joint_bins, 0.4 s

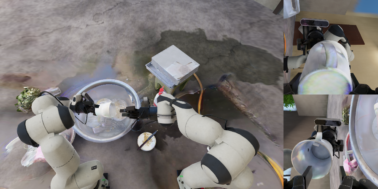R joints 16 -11 17 -150 119 119 -53, 362 117 348, 12 98 -14, -1 -14 -99, 52. L joints 19 21 7 -124 -61 51 59, 382 247 358, -30 -91 28, 11 26 96, 82. Camera -110 9 1282, 55 -2 -84, -4 -100 0

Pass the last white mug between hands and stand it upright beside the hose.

130 135 132 134 135 132 123 151 125 124 127 123 124 131 126 121
